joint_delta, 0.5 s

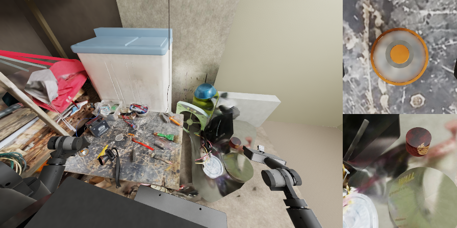R joints 112 -90 74 77 -9 -52 -157, 628 -392 73, 75 1 -66, -3 -100 -4, 86. L joints -75 -83 66 -117 5 85 -40, 332 700 49, 24 40 -88, 86 -51 0, 72. Torso joints 308. Base. Head 16 44. Camera 147 21 745, 69 19 -70, 27 -96 0

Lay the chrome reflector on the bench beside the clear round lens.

L501497500556503440496499
